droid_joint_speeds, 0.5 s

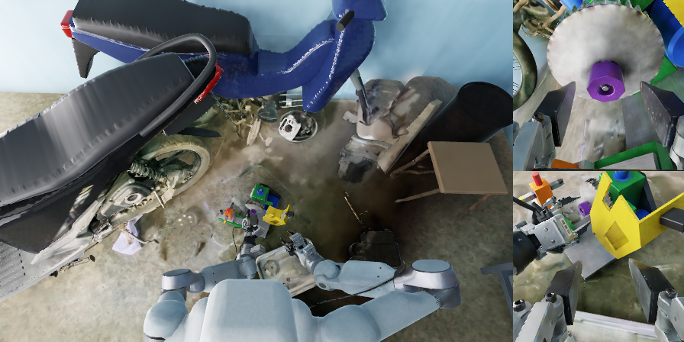R joints 6 24 -101 120 66 11 31, 373 -138 256, 63 44 -64, 58 -82 1, 42. L joints 41 -77 56 -58 -18 9 -58, 518 14 112, 96 -6 -27, -24 -66 -71, 55. Camera 58 -6 1557, 44 0 -90, 2 -100 1

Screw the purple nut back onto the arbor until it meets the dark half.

[0.00, 0.00, 0.00, 0.00, 0.00, 0.00, 0.00, 0.58, 0.14, 0.34, -0.43, -0.34, -0.74, -0.79, 0.92, 0.45]
